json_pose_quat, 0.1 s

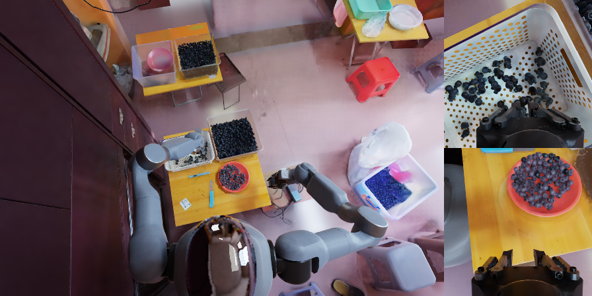R 340 -283 108, 2 42 -91, 100 -3 1, 33. L 559 138 78, 12 4 -99, -25 -97 -7, 14. Camera 73 -7 1459, 35 -1 -94, -4 -100 -1
{"right": {"position": [0.340, -0.283, 0.108], "rotation": [0.147, -0.700, -0.680, -0.160], "gripper": 0.033}, "left": {"position": [0.559, 0.138, 0.078], "rotation": [0.028, -0.990, 0.126, -0.057], "gripper": 0.014}}

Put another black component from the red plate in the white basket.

{"right": {"gripper": 0.034}, "left": {"position": [0.560, 0.140, 0.063], "rotation": [0.035, -0.991, 0.120, -0.056], "gripper": 0.000}}
